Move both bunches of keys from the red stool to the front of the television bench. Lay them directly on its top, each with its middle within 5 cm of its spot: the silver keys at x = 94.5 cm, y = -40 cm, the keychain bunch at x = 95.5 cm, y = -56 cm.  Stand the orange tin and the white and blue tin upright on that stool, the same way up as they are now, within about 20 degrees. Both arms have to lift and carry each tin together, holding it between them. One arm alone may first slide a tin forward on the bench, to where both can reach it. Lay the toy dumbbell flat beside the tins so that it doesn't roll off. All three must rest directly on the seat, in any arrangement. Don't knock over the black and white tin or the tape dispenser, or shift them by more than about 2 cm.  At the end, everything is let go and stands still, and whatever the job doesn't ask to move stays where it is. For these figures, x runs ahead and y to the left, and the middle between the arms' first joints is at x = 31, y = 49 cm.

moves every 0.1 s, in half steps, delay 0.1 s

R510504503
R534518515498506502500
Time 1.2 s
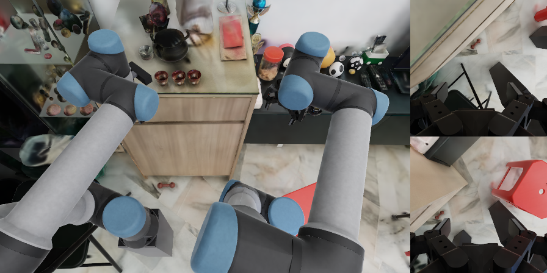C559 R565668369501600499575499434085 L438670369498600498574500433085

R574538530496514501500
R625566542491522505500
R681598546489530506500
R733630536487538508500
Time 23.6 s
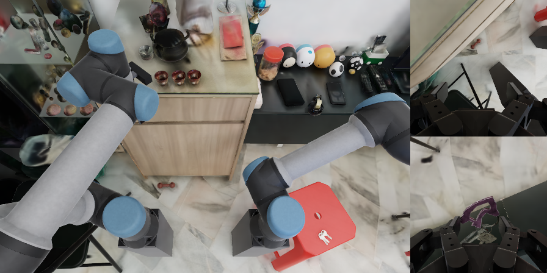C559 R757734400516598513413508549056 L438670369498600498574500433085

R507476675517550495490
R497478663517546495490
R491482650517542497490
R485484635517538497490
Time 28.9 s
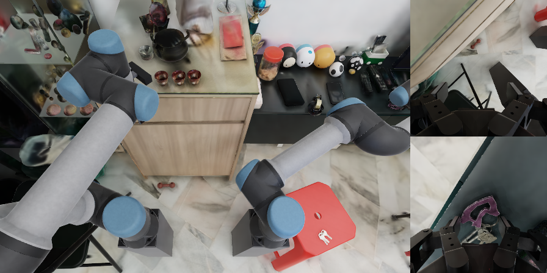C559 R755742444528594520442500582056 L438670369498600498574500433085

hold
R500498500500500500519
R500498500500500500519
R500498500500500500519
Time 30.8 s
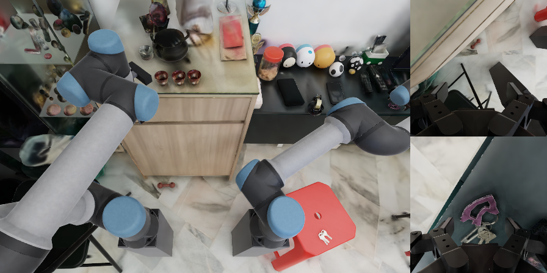C559 R755740444527594520442500582075 L438670369498600498574500433085

R502448500
R502444500
R502444500
R502456500
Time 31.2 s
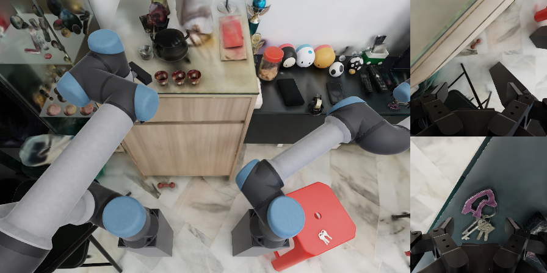C559 R755734444527594520442500581075 L438670369498600498574500433085

R502468500
R500478500
R500486500
R500488500
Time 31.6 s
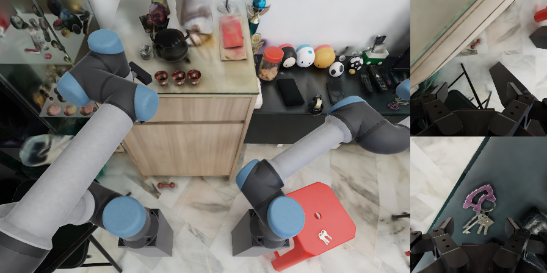C559 R755731444528594520442500581075 L438670369498600498574500433085

R500492500
hold
hold
hold
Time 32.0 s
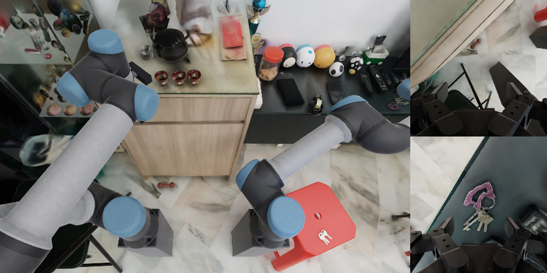C559 R755730444528594520442500581075 L438670369498600498574500433085

R500504498
R500504500
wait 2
R503504496
R507506483498500500500
R514510464496500501500
R520516438494502501500
R528518411491502503500
R532524382490502502500
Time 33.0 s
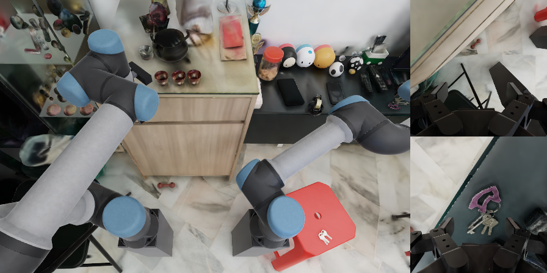C559 R757732439527594518442501582075 L438670369498600498574500433085

R533528353487502504500
R531532327485500504500
R524538303483500505500
R513540281481500507500
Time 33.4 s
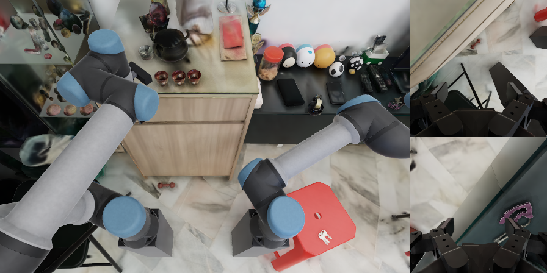C559 R760735424526596514443504582075 L438670369498600498574500433085

R498544261480500509500
R479546244480500509500
R478536298485500508500
R460536289484500510500
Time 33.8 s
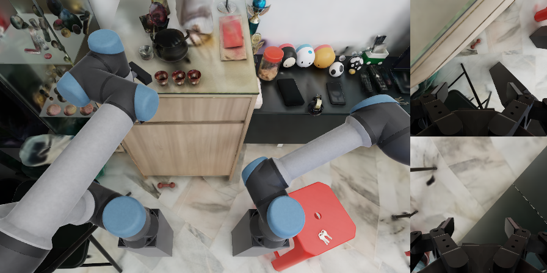C559 R761740397522597506442508581075 L438670369498600498574500433085

R441538278484500510500
R414542254482500513500
R425534302486500510500
R402536293486500512500
